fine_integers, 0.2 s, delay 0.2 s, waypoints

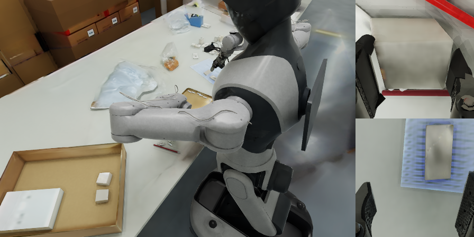R 352 -468 112, 37 -9 -93, -24 -97 0, 69. L 305 107 26, 19 3 -98, -98 2 -19, 53. Camera -95 609 874, 38 -55 -74, -82 -57 0
35181,-46769,11203,30160,-3592,5916,6911,30496,10727,2611,-20940,21226,-1647,5273

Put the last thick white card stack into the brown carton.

35242,-46777,11171,30162,-3600,5906,6958,30322,10806,8524,-20948,21223,-1739,1162
